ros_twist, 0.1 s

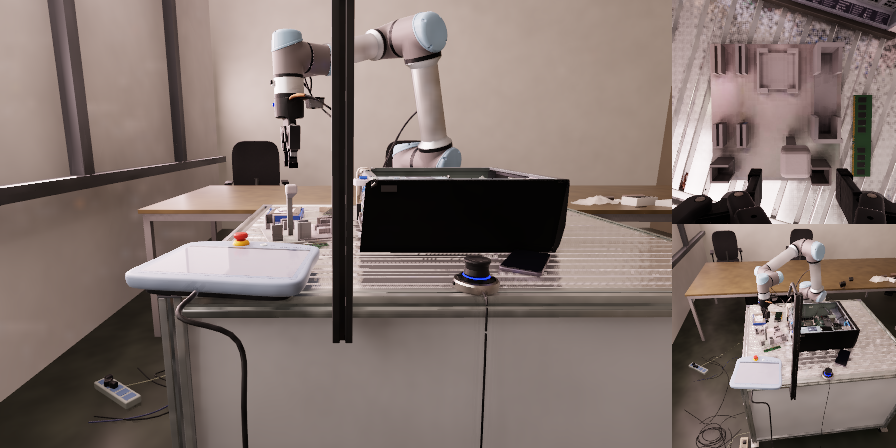R 481 -393 198, 0 0 -100, 96 28 0, 58. Camera 1559 -277 255, -98 0 -20, 0 100 0

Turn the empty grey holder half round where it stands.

finished: true
